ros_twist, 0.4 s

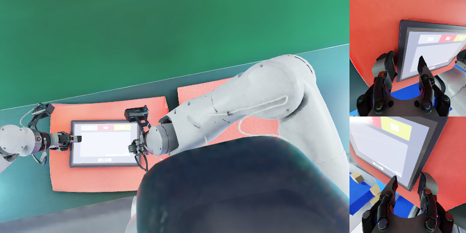R 244 148 47, 2 50 -87, 7 -87 -50, 45. L 312 358 41, 0 -42 -91, 0 -91 42, 45. Camera 188 27 958, 15 -3 -99, -19 -98 0

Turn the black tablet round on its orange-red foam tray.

right_twist: {linear: {x: 0.000, y: -0.001, z: 0.015}, angular: {x: 0.00, y: 0.00, z: 0.00}}
right_gripper: {position: 0.044}
left_twist: {linear: {x: 0.000, y: 0.000, z: 0.014}, angular: {x: 0.00, y: 0.00, z: 0.00}}
left_gripper: {position: 0.044}
